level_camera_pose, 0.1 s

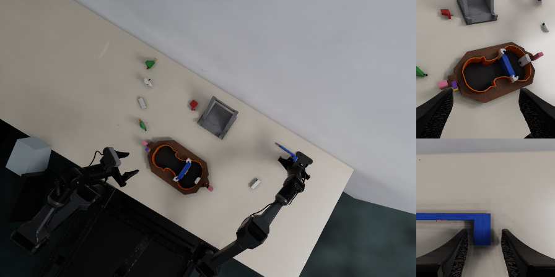R 412 1292 -5, 28 87 41, 83 -1 -56, 39. L -319 1062 -12, 65 73 22, 54 -25 -80, 80. Camera 1314, -1 100 8, 100 1 0
R603823249528587541583499444039 L420765247565573522554475420080

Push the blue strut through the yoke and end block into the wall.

R603824250528587541583500444039
